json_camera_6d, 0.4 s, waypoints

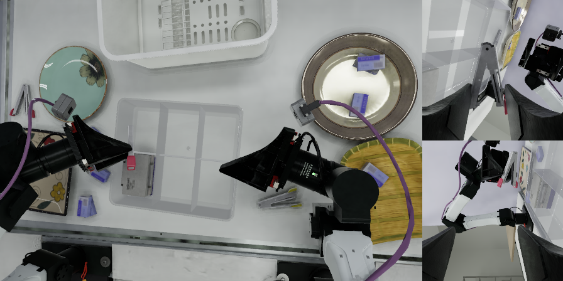R 40 39 520, -91 -37 20, 20 3 98, 79. L -177 18 616, 86 -38 34, 25 -26 -93, 41. Camera 707, -20 -2 -98
{"right": {"position": [0.040, 0.039, 0.520], "rotation": [0.368, -0.929, -0.043, 0.198, 0.033, 0.980], "gripper": 0.079}, "left": {"position": [-0.177, 0.018, 0.616], "rotation": [-0.438, -0.889, 0.133, 0.251, -0.263, -0.932], "gripper": 0.041}}

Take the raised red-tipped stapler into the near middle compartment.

{"right": {"position": [-0.026, 0.015, 0.534], "rotation": [0.371, -0.927, -0.046, 0.203, 0.032, 0.979], "gripper": 0.061}, "left": {"position": [-0.113, 0.035, 0.552], "rotation": [-0.369, -0.924, 0.103, -0.169, -0.042, -0.985], "gripper": 0.030}}
